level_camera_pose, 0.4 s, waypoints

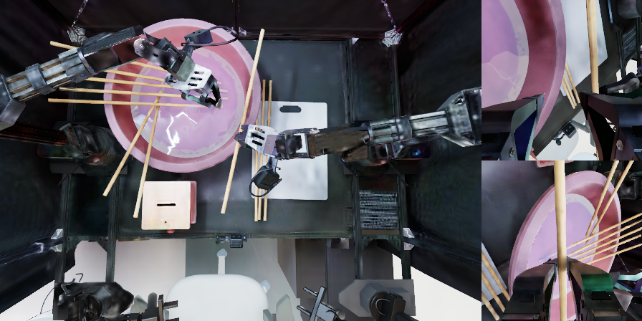R 8 626 117, -67 73 17, -71 -69 16, 7. L -60 595 201, 55 79 -27, 71 -61 -35, 33. Camera 862, 2 100 9, 100 -2 0
R502657279433573517429431516007 L485649300555579473571439465033

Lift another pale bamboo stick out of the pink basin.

R525684271474596503404474512000 L466655317524592468560460431034
